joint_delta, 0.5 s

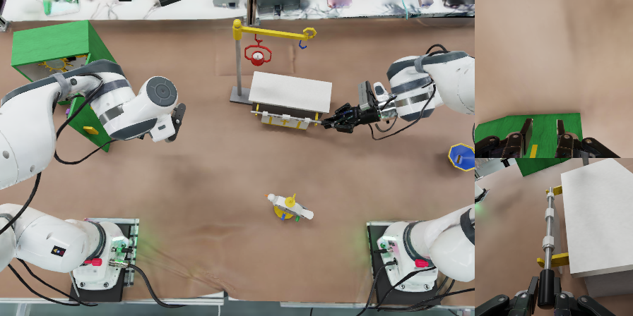R joints 35 15 -27 -142 85 118 -132, 418 -286 89, -2 83 -56, 94 -18 -30, 19. L joints -19 -14 -19 -147 28 124 48, 369 360 207, 20 43 -88, -96 26 -9, 30. Camera -38 26 1051, 32 2 -95, 0 -100 -2

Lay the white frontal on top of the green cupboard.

R500500500500500500500481 L485579453554566540381499
